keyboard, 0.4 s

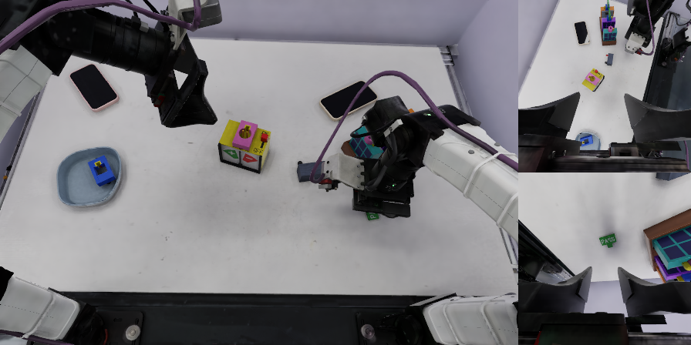R 277 606 239, 3 100 0, 14 -1 99, 56. L -70 392 328, 79 58 20, 29 -5 -96, 95. Camera 698, 3 90 44, 100 -3 0

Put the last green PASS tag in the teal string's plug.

R> a3 f25 s2 k1 q8 l1 x1 L> x1
